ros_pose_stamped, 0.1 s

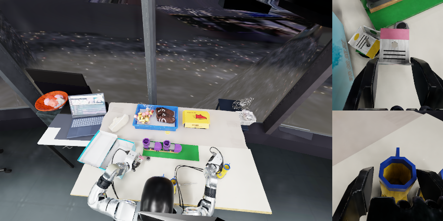R 374 -354 88, 71 -55 -44, -61 -79 -1, 53. L 290 183 87, 60 -33 -73, -44 -90 4, 37. Camera -85 -15 1019, 67 5 -74, 11 -99 3
right_pose: {position: {x: 0.3739, y: -0.3536, z: 0.0882}, orientation: {x: 0.801, y: -0.276, z: 0.504, w: 0.169}}
right_gripper: {position: 0.0535}
left_pose: {position: {x: 0.2900, y: 0.1832, z: 0.0867}, orientation: {x: 0.908, y: -0.205, z: 0.351, w: 0.102}}
left_gripper: {position: 0.0367}

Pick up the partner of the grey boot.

right_pose: {position: {x: 0.3729, y: -0.3546, z: 0.0845}, orientation: {x: 0.802, y: -0.278, z: 0.500, w: 0.171}}
right_gripper: {position: 0.0138}
left_pose: {position: {x: 0.3151, y: 0.2236, z: 0.1315}, orientation: {x: 0.897, y: -0.179, z: 0.381, w: 0.137}}
left_gripper: {position: 0.0307}
